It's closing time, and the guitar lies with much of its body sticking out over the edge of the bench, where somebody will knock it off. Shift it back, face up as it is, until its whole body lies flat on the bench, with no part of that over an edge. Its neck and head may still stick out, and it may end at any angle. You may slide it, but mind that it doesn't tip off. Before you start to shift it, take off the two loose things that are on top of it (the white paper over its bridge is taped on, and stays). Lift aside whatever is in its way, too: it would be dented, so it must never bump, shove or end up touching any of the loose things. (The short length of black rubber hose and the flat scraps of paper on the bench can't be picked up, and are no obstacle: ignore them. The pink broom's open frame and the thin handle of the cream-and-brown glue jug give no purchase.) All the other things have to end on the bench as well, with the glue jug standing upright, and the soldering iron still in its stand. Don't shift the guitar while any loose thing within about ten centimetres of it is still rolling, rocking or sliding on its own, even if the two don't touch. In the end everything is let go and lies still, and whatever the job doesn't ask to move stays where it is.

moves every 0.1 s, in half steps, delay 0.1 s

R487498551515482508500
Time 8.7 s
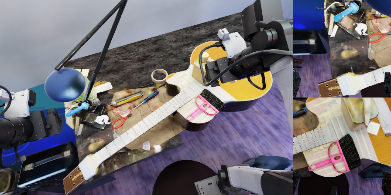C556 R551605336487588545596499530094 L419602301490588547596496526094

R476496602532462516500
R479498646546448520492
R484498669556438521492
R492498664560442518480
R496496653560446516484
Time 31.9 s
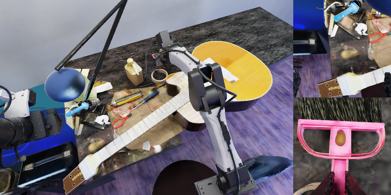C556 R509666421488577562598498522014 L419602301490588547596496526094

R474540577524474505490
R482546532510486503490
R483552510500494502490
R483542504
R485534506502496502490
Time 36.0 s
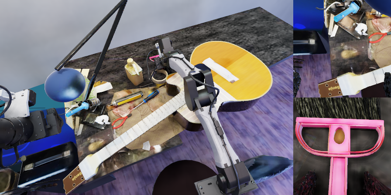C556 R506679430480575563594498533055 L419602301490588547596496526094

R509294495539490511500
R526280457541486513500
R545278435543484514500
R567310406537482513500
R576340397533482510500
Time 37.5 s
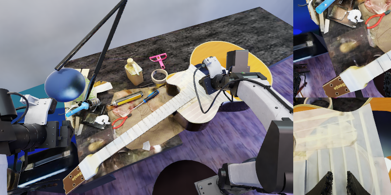C556 R549644359462571559585502552015 L426612299497591542600504497093

R561516361515468506488 L572598501493604509489
R567538378517470506494 L572606505492604503492
R573558419523476495500 L570600503496600499496
R576568456530480484500 L570596501498594498500
R542578489524484487500 L563584496501580494500
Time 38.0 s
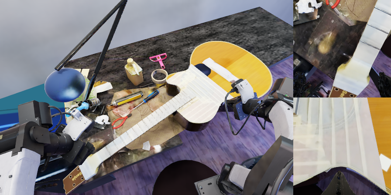C556 R570652336458569560583501556000 L440633296515595527581504441082

R519578511520490488500 L557574493501568492500
R492558513515492496500 L544554490499548490500
R481540508510496501500 L538542487495534491500
R485506508512496500500 L526518485495518491500
R491484509514496500500 L518502484495508493500
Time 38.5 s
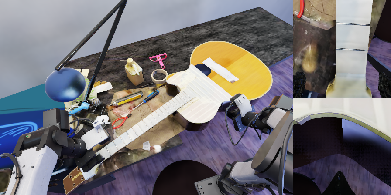C556 R573669334457569558580500559000 L447645294523596518558502418082

R497478510512498500500 L514500486495504493500
R495478507512498502500 L514498488497504494500
R495478507512498502500 L514498488497504494500
R495478507512498502500 L514498488497502494500
R495478507512498502500 L514498488497502494500
R495478507512498502500 L514498488497502494500
R495480507512498500500 L514498488497502494500
R495482505510498499500 L514500488497502494500
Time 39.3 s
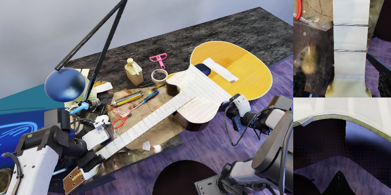C556 R572668334457568559580499560000 L447646294523596518557502418082

R497488504506498499500 L509500489497502496500
L507500491
R498504498 L505502495
R498504498 L503502496
R498504498
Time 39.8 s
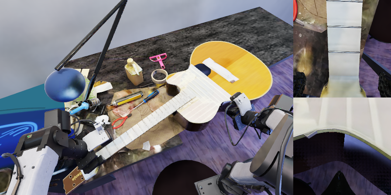C556 R572666335456566561580496561000 L449645292526595517556499417082

R498504498
R500504498
R500504498
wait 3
R501504510500504498500 L500524516504500501493
R501508520 L502548531510498501493
R499506526 L504560531508498501491
R499506526 L502558531508496501494
R495506522 L499544524506496501494
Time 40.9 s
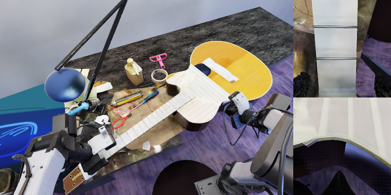C556 R571666337456565562579495561000 L450653291526595515554498416072

R493504519 L500538514500496500500
R497504510496504499500 L496516512
R500504500496502501500 L494500513502496500500
R504504497 L492496513
R504504497 L492496513
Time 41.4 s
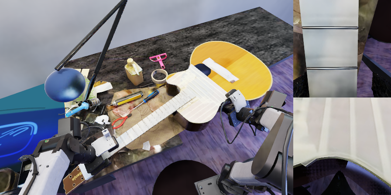C556 R569666339456565562579496561000 L451657291527595514554498416068

R500504498 L492496513
R500504498 L492496513
R500504498 L492496513
R502504498 L494496513
R502504498 L496498514
R500504498 L496496514
R500504498 L496496512
L497496510
R502502498 L497498506
R502502500
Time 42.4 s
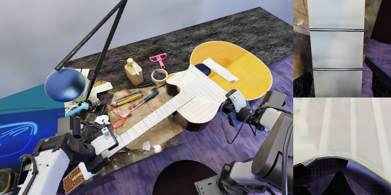C556 R569666339455565562579496561000 L451657292526595516555499416068

hold
L498500500500500500460
R504498503 L498500500500500500460
R502498502 L498500500500500500460
R502496502 L500500500500500500460
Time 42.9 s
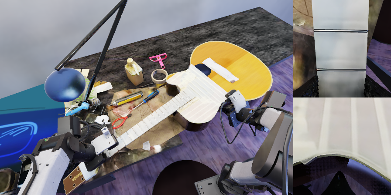C556 R569667339456566561579497561000 L451656293526595516555499416043

R502496502 L500500500500500500460
R502496502 L500500500500500500460
R502498502
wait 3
R513490526514496502500 L509500523504494503490
R528482550526494503500 L518500547506490503490
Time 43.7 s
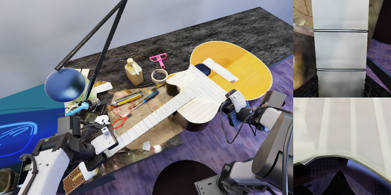C556 R569667339456566561579497561000 L451656293526595516555499416044

R536482563531494510500 L535500559506486503490
R541476572537494511500 L550500567506486501490
R536478575533492508500 L560502566506486497490
R500500500500500500500 L500500500500500500490
R500500500500500500500 L500500500500500500490
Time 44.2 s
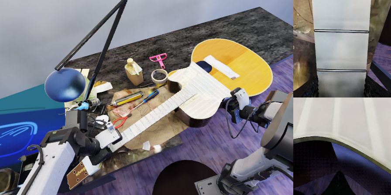C556 R573669345449559563579504561000 L454657298523596516556500417043

R492500487 L493500491
R491506489 L497502492
R489506489 L497502492
R489506489 L497502492
R509500489495520495500 L497502492
R530496490492540487500 L499502492
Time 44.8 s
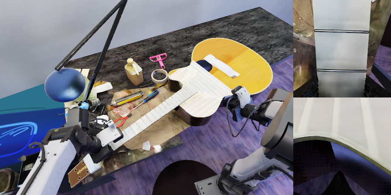C556 R574669346450559563580503560000 L454656299524596516557500418043

R542486489492560485500 L499502492
R554472501496572481500 L499500492
R552470507502578484500 L499500490
R549472509506580487500 L499500490
R547472512513578492500 L499500490
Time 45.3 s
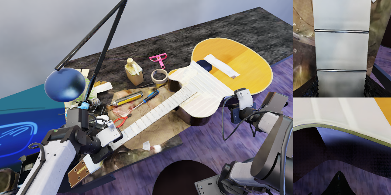C556 R578668343477567570595500531000 L454657299525595517557500418043

R549466514519578492500 L499500492
R540470519521570495500 L499500494
R534470521523562495500 L499500494
R527478526523546497500 L499500494
R523482527521536497500 L499500494
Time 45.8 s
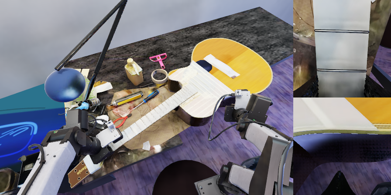C556 R580668344504567574600498496000 L454657298525595517557500418043

R518476535519524496500 L499500494
R509476538517514496500 L499500496
R509478523513508496500 L499500496
R512478514513506496500 L499500496
R514474514513506494500 L499500496
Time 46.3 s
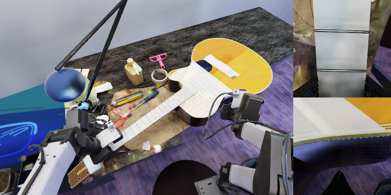C556 R579670346508567574599500489000 L454657298525595517557500418043

R514474514513506494500 L499500496
R512474514513504494500
R514474514513506494500
R514474514513506494500
R512474514513504494500
R511476511511504495500
R507482509508502497500
R503488504506502499500
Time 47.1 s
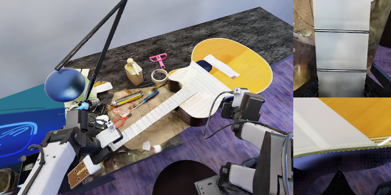C556 R580667348511564576599498487000 L454657298525595517557500418043

R502496502
hold
hold
hold
hold
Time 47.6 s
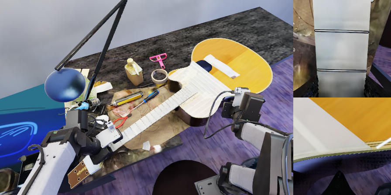C556 R581667348512563577599499486000 L454657298525595517557500418043

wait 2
R505490511504496497500 L503500510502500500490
R510484519507494495500 L507498521504500499490
R512482528509494495500 L509498525
R518478533511494493500 L512498528
R521476543515492494500 L518500535504498501490
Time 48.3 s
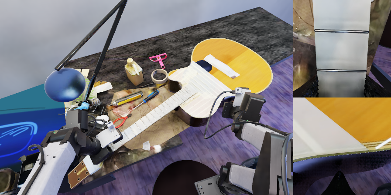C556 R582667348513563577599498486000 L454657298525595517557500418043

R523470552517490494500 L523500539
R524464562521488493500 L530500546504494499490
R521458569525488491500 L538500551506492497490
R520454577529486492500 L543500556507492495490
R522454582530484490500 L547502559507492493490
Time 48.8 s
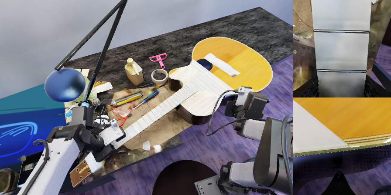C556 R586669351514561578599497484000 L456657300521597515557501418043

R521458583529484492500 L550502563507490491490
R519464583527482493500 L554502564508490489490
R500500500500500500500 L500500500500500500490
R500500500500500500500 L500500500500500500490
R486490480 L496502497
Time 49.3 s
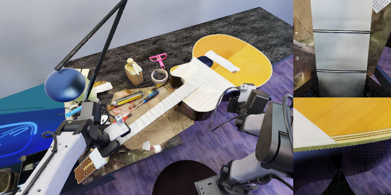C556 R590668356515556582599497484000 L459657303518597514559501419043

R488504484
R488518484492498503500
R488524486489498505500
R488526486489498505500
R488526486489498505500
R491522493489498505500 L506502503
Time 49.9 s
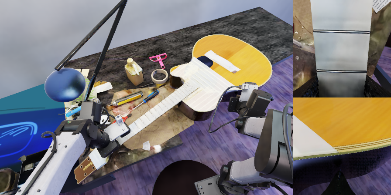C556 R590664356516552584599496484000 L459657303518597514559501419043

R496516499491496505500 L509502507503502496490
R501510504491496505500 L511502511
R505506509492494503500 L512504518504500497490
R506500515494494503500 L515504524505498495490
R508498519494492503500 L518504529507498495490
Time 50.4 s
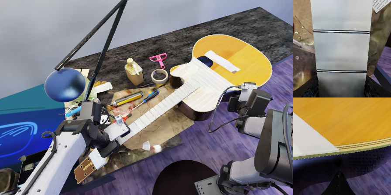C556 R590665356515553583599496484000 L459657303518597514559501419043

R508502519494492501500 L520502533507498493490
R507502521496490501500 L524502535507498493490
R507500525500488500500 L525502540509498493490
R508498529500488500500 L529502542509496491490
R507494535502486500500 L532502545509496491490
